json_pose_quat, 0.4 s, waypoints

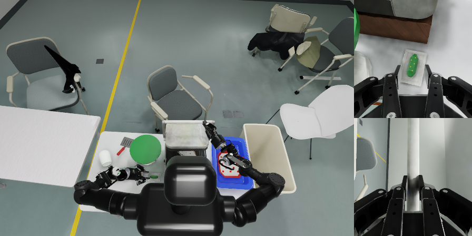R 500 -126 421, 84 55 1, -2 0 100, 20. L 260 222 78, 20 -68 -71, -96 -27 0, 41. Camera -135 25 1423, 55 2 -84, 7 -100 2
{"right": {"position": [0.500, -0.126, 0.421], "rotation": [0.343, 0.330, 0.619, 0.624], "gripper": 0.020}, "left": {"position": [0.260, 0.222, 0.078], "rotation": [0.230, 0.736, -0.558, 0.307], "gripper": 0.041}}

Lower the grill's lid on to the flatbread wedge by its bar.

{"right": {"position": [0.443, -0.129, 0.406], "rotation": [0.338, 0.288, 0.620, 0.647], "gripper": 0.000}, "left": {"gripper": 0.042}}
